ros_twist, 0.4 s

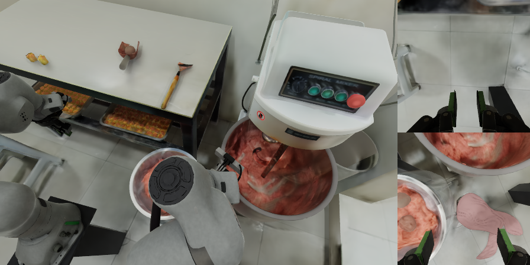R 184 -48 764, 21 -19 -96, -48 -88 6, 88. L 335 642 629, 8 7 -99, -3 -100 -7, 31. Camera 40 -43 1353, 51 12 -85, 24 -97 0

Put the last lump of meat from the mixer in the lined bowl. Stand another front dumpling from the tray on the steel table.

right_twist: {linear: {x: 0.001, y: -0.001, z: 0.001}, angular: {x: 0.00, y: -0.01, z: -0.01}}
right_gripper: {position: 0.088}
left_twist: {linear: {x: 0.044, y: -0.063, z: -0.082}, angular: {x: -0.02, y: -0.06, z: -0.01}}
left_gripper: {position: 0.031}
